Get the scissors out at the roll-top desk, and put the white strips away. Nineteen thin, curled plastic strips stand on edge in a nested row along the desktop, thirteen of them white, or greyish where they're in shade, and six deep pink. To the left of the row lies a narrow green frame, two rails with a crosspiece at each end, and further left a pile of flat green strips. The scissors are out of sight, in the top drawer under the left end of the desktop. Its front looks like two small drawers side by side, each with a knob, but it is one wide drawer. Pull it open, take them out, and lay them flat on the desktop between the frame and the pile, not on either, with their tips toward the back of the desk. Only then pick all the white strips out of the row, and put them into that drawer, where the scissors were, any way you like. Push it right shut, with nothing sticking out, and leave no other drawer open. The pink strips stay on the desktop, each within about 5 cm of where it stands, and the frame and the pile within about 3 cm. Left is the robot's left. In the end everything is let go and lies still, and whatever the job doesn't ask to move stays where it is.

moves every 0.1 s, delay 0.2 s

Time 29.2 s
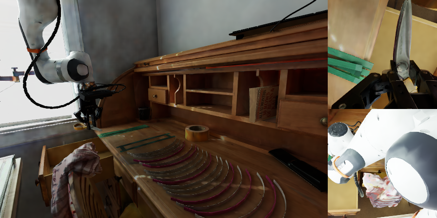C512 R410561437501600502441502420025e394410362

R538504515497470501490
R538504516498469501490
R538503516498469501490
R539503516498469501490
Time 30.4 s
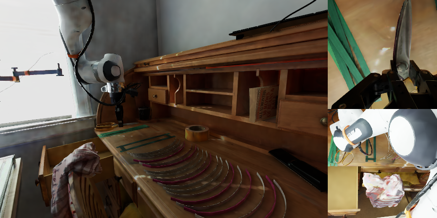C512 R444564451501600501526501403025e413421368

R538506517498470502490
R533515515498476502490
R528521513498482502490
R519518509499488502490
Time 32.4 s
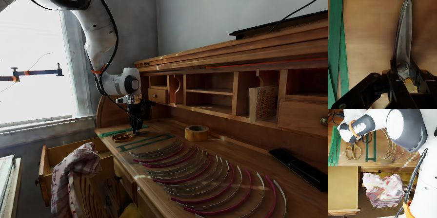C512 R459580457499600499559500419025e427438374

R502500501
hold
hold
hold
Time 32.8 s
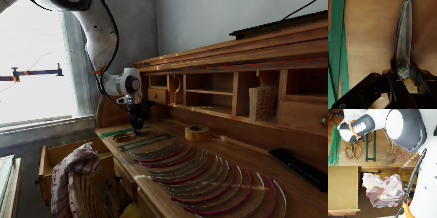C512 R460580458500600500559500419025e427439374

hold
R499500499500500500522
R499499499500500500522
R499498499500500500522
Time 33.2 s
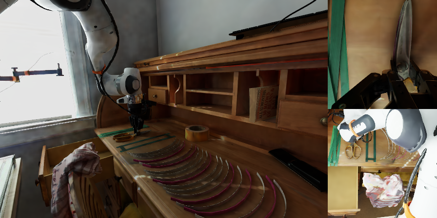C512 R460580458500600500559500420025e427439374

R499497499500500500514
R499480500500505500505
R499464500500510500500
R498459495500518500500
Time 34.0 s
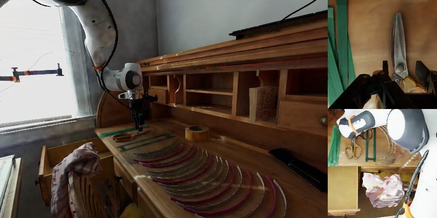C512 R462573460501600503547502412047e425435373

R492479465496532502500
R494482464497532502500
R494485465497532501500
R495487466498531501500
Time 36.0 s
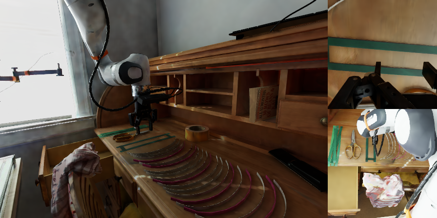C512 R475567429501600499418500442066e418423365

R501492476501532501500
R501492477500532501500
R501492478500532501500
R501493479500532501500
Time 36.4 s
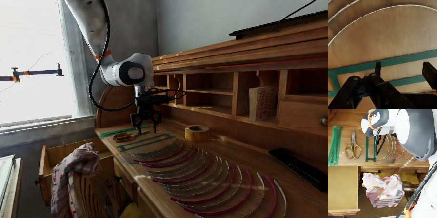C512 R479568423501600500404500471066e418422365

R501493480501532501500
R501493480501532501500
R502494480501532501500
R502495480501532501500
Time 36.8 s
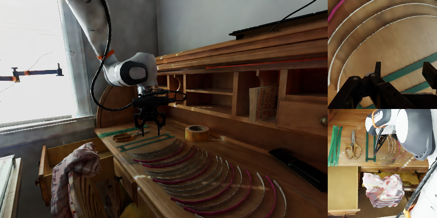C512 R483568418501600499400501496066e418422365

R502495481501532501500
R502496481501532501500
R502497482501532502500
R503498482501532502500
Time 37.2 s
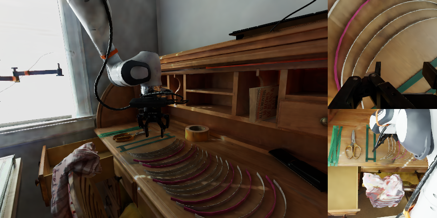C512 R488567413501600499403501525066e418422364

R504499483501532502500
R503500484501531502500
R502501486500528502500
R500501489500524502500
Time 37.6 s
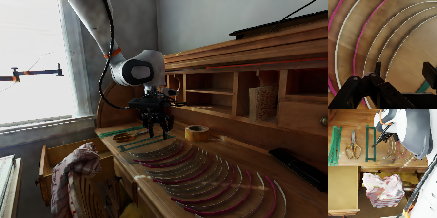C512 R492567408502600500414501552066e418422364

R497501494500517502500
R497501496501515502500
R498501496501515502500
R499502495501516502500
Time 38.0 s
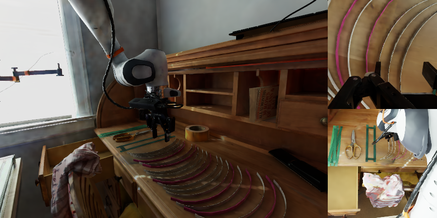C512 R494567404502600500427502568066e418422364

R500502494501517502500
R500502495500515502500
R498502498500511502500
R496502500500508502500
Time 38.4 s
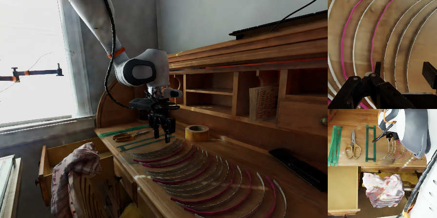C512 R496567402502600500436502577066e418423364

R494501502501506503500
R493501502501505503500
R493501501501504503500
R493501501501504503500
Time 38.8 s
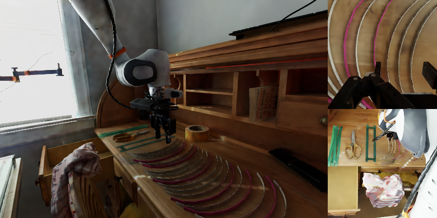C512 R497567402502600500438502578066e419423364

R493501500500503503500
R494500500500502502500
R495500500
R497499501
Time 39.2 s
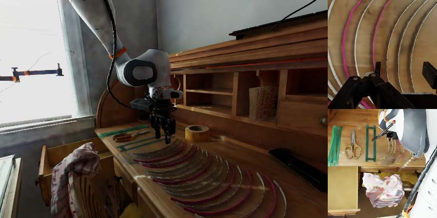C512 R496568402501600500440501580066e419423365

R497499500
R498499500
hold
hold
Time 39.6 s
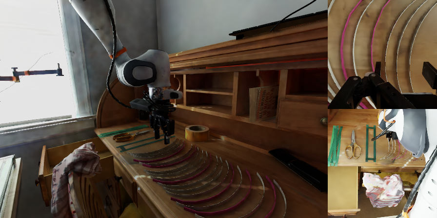C512 R495568402500600500441500581066e419423365

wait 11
R503508502500499500500
R507518505500497500500
R509528506
R511538506
R513538505
R515535504
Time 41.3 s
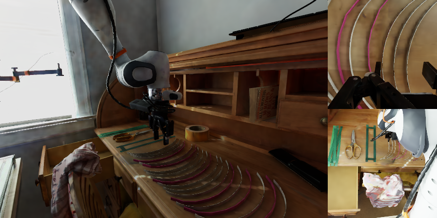C512 R494570403499600500440500580066e419424365

R515527504
R514521504
R513515504
R512512504
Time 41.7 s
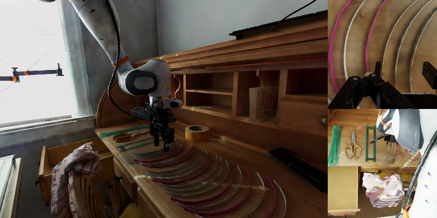C512 R494577403498600499440500580066e422428368

R512511504
R512511503
R510511502
R507509501
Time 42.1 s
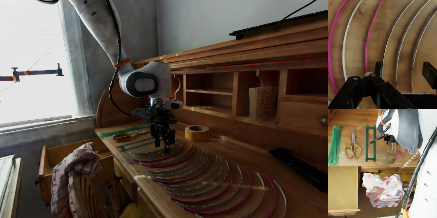C512 R495578404499600500439500580066e423430368

R504504501500499500490
R502498502500500500490
R500495502500500500477
R497497500500500501485
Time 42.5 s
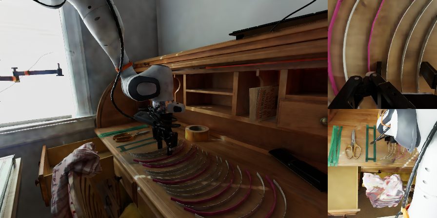C512 R498581404500600500439500579059e425432369

R497498499500500501472
R495499499499500501482
R494500499499500501471
R494500499499500502477
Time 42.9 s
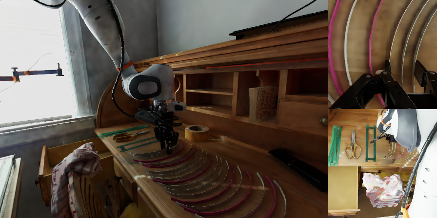C512 R499580405501600501439500579037e425432369

R493501499499500502476
R493501498499500502485
R493501498499500502490
R493501499499500502495
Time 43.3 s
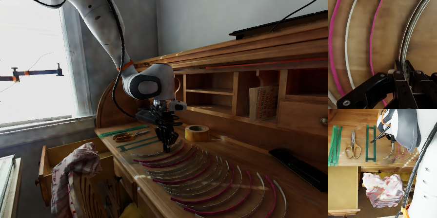C512 R500580405501600501439500579008e425432369

R493501498499500502495
R494501498499500502495
R494491498
R494481498
R493465499
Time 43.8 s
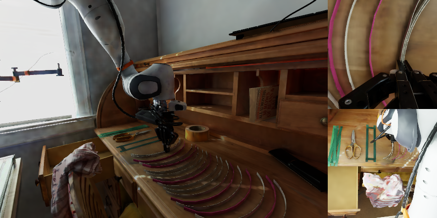C512 R500580405501600501439500579006e425432369

R494449499
R490437502
R485431503
R472436507
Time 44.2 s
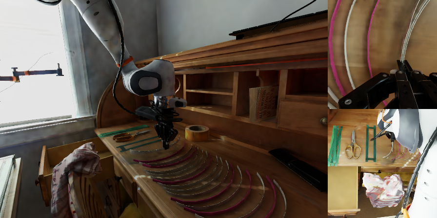C512 R499574406499600501438499579006e423429368

R462444510
R466461504
R474475497497502499495
R485486490497502499495
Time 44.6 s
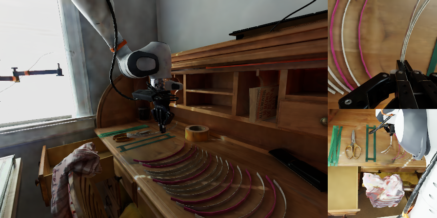C512 R495559412499600502437498578006e416421364

R492491486497502499495
R495492487498502499495
R496491489
R495490492
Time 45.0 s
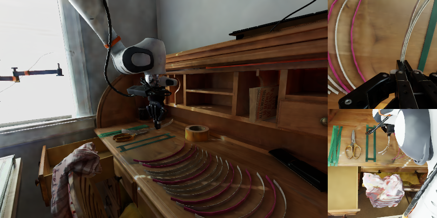C512 R491556412499600502438498578006e413418363

R495491496
R496494499
R498498500
hold
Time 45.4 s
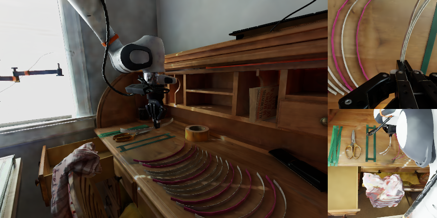C512 R490554410500600500439500579006e411417362

R501502500
R502503500
R502502501
R502502501
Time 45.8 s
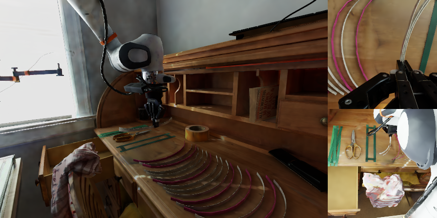C512 R489554410500600500439500579006e410416361

R502502501
R502502501
R502502501
R502502501
R502502501
R502502501
R503502501
R503501501
R503500502
R503500502
R502500501
hold
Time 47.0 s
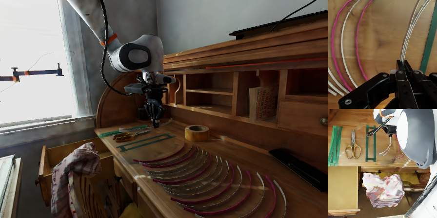C512 R489554410500600500439500579006e410416361

hold
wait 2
R477505519499493500495e494499504
R415516560499476501495e479496512
R416515559499477501495e479496512
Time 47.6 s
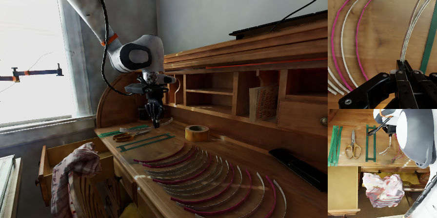C512 R490554410500600500438500579006e410416362

R343524586499461500495e461491517
R378516557500471499495e468491510
R323518555502458498495e454486507
R372507528502470498495e464486499
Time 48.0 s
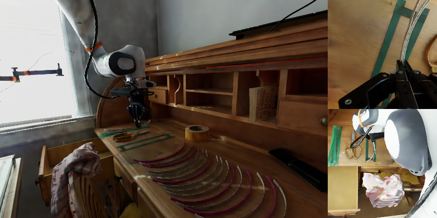C512 R461560431498600497419500559006e405416367

R344505516503462499495e457483494
R395498501503474499495e469485490
R408495494504477499495e472485487
R449493489503487498495e482487486
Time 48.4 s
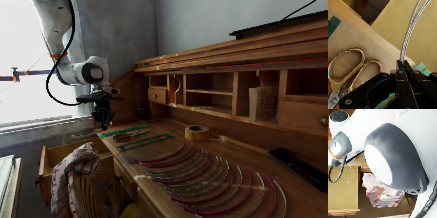C512 R416566444498600497403499525006e395415371

R475492489503493498495
R492492490503498498495
R498492492503500499495
R499492493
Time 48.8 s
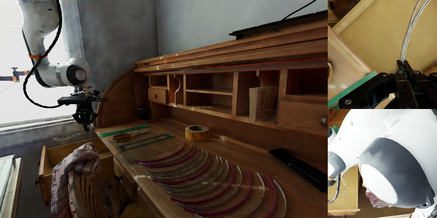C512 R398567444499600498400499509006e390414371

R499492493
R499493493
R499494494
R499497497
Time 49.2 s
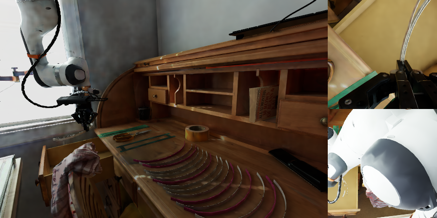C512 R399566443499600499400499509006e389413370

R499499499
hold
R499502502
R499502502
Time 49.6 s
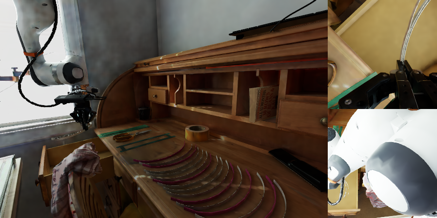C512 R398564441500600500400500510006e388412368

R500502502
R500502502
R500502502
R500502502
R500502502
R500502502
R500502502
R500502502
R500502502
R500502502
R500501502
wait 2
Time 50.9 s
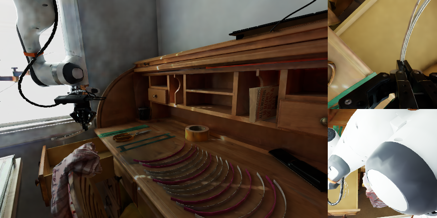C512 R398565441500600500400500510006e389412368

hold
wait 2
R492512498500498500495
R483524496500496500495
R476534494500496500495
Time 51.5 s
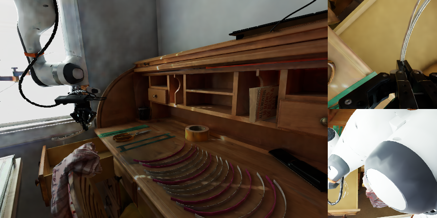C512 R398565442500600500400500510006e389412369

R478544494500496500495
R485549494500496500495
R494551496500496499495
R501552498
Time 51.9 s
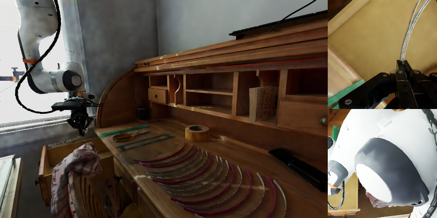C512 R392575441499600500400499505006e390417376

R503553502
R503553504
R503553504
R503554504
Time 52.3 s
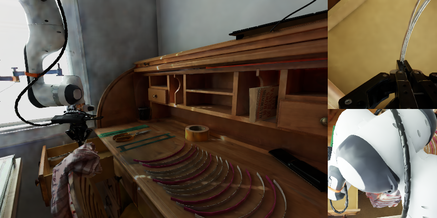C512 R391588439499600500400499503006e391425385

R504553504
R505553505
R505553505
R505553505
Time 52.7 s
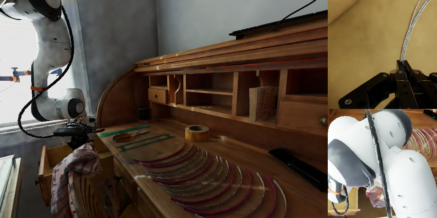C512 R390603439498600500400498503006e391437395

R505541505
R506529505
R506516506
R507507506
